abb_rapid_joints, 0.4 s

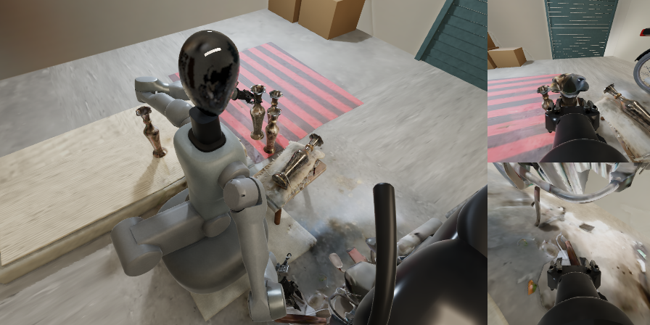R joints -89 37 -10 95 77 27 69, 113 -537 102, 24 -70 -67, -76 -57 33, 57. L joints -54 14 95 -119 -85 22 -12, 518 407 530, 86 -10 -51, -12 -99 0, 50. Camera -247 -588 1479, 35 53 -78, 84 -55 0
T_ROB_R: MoveAbsJ [-89.2,36.9,-9.7,95.0,76.5,27.0,69.0], vmax, fine, tool0;
T_ROB_R: g_MoveTo 57.2;
T_ROB_L: MoveAbsJ [-54.2,14.2,95.1,-119.3,-84.5,22.2,-12.2], vmax, fine, tool0;
T_ROB_L: g_MoveTo 50.3;

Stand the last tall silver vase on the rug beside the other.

T_ROB_R: g_MoveTo 57.5;
T_ROB_L: MoveAbsJ [-51.9,13.7,98.4,-111.3,-80.5,16.5,-4.6], vmax, fine, tool0;
T_ROB_L: g_MoveTo 8.1;
